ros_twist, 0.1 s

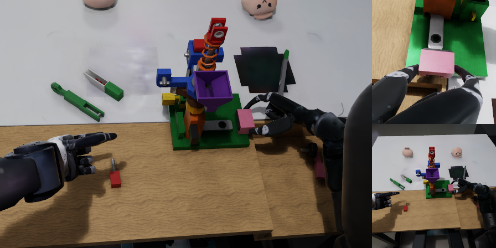R 522 -105 45, 0 71 -71, 99 9 9, 49, tips -3 88 170, -5 154 186, -16 93 120, -33 96 122, -55 97 120. L 417 216 157, 43 -88 -19, 49 41 -77, 45, tips -1 105 160, -1 173 167, 8 104 106, 27 105 107, 46 109 110. Camera 3 195 849, 53 -16 -83, -9 -99 13

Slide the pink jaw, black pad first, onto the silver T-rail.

right_twist: {linear: {x: 0.008, y: 0.015, z: 0.002}, angular: {x: 0.00, y: 0.00, z: 0.00}}
right_gripper: {position: 0.000}
right_thumb: {thumb_x: 0.000, thumb_y: 0.000, thumb_z: 0.000}
right_index: {index_x: 0.000, index_y: 0.000, index_z: 0.000}
right_middle: {middle_x: 0.000, middle_y: 0.000, middle_z: 0.000}
right_ring: {ring_x: 0.000, ring_y: 0.000, ring_z: 0.000}
right_little: {little_x: 0.000, little_y: 0.000, little_z: 0.000}
left_twist: {linear: {x: 0.000, y: 0.000, z: 0.000}, angular: {x: 0.00, y: 0.00, z: 0.00}}
left_gripper: {position: 0.051}
left_thumb: {thumb_x: 0.000, thumb_y: 0.000, thumb_z: 0.000}
left_index: {index_x: 0.000, index_y: 0.000, index_z: 0.000}
left_middle: {middle_x: 0.000, middle_y: 0.000, middle_z: 0.000}
left_ring: {ring_x: 0.000, ring_y: 0.000, ring_z: 0.000}
left_little: {little_x: 0.000, little_y: 0.000, little_z: 0.000}
